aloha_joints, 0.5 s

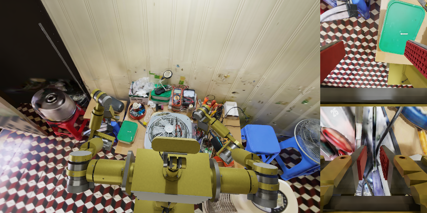R joints -59 93 -139 75 20 -108 -100, 454 -282 29, -9 -14 -99, -52 -84 17, 21. L joints -123 -84 107 -117 -24 143 -32, 419 431 228, 4 0 -100, 0 -100 0, 83. Camera -167 38 1352, 55 3 -83, 7 -100 0
[-2.144, -1.466, 1.874, -2.044, -0.418, 2.496, -0.563, 1.00, -1.033, 1.622, -2.423, 1.316, 0.342, -1.884, -1.753, 0.25]

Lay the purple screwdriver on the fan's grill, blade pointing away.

[-2.144, -1.466, 1.874, -2.044, -0.418, 2.496, -0.563, 1.00, -1.041, 1.619, -2.425, 1.305, 0.336, -1.866, -1.758, 0.24]
